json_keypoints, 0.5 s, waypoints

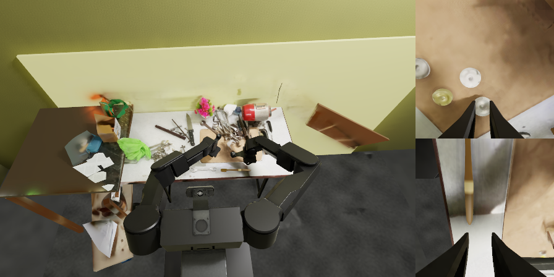R 445 -263 78, 0 0 -100, 100 -1 0, 25. L 535 -60 33, 16 -10 -98, -59 -81 -1, 15. Camera -195 -30 1263, 57 0 -82, -4 -100 -2
{"right": {"points": [444.6, -263.1, 197.6, 422.2, -262.6, 77.6, 467.2, -263.2, 77.6]}, "left": {"points": [516.0, -48.1, 150.9, 525.0, -74.0, 32.8, 545.3, -46.0, 33.2]}}

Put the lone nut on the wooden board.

{"right": {"points": [443.4, -262.3, 197.3, 421.5, -261.7, 77.2, 466.7, -262.5, 77.5]}, "left": {"points": [510.7, -53.5, 140.0, 521.0, -78.0, 22.1, 538.4, -54.5, 22.3]}}
